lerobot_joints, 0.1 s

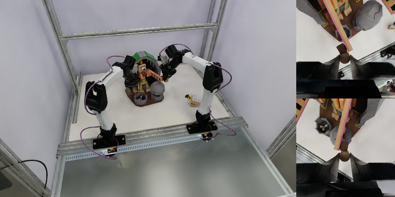R joints 26 90 87 -55 -9 -8, 322 -128 204, 40 38 -84, 60 -79 -7, 33. L joints -35 80 77 -53 3 -14, 263 102 196, 42 -35 -84, -40 -90 18, 32. Camera -687 178 999, 72 -13 -69, -18 -98 0
{"right_j1.pos": 25.6, "right_j2.pos": 90.5, "right_j3.pos": 87.1, "right_j4.pos": -54.9, "right_j5.pos": -9.1, "right_j6.pos": -7.8, "right_grip.pos": 39, "left_j1.pos": -35.3, "left_j2.pos": 80.4, "left_j3.pos": 77.4, "left_j4.pos": -53.3, "left_j5.pos": 3.4, "left_j6.pos": -14.5, "left_grip.pos": 38}

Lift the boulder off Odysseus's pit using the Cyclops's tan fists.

{"right_j1.pos": 30.5, "right_j2.pos": 87.8, "right_j3.pos": 83.6, "right_j4.pos": -56.0, "right_j5.pos": -0.7, "right_j6.pos": 3.4, "right_grip.pos": 0, "left_j1.pos": -23.4, "left_j2.pos": 80.8, "left_j3.pos": 77.6, "left_j4.pos": -57.3, "left_j5.pos": 16.3, "left_j6.pos": 11.8, "left_grip.pos": 0}
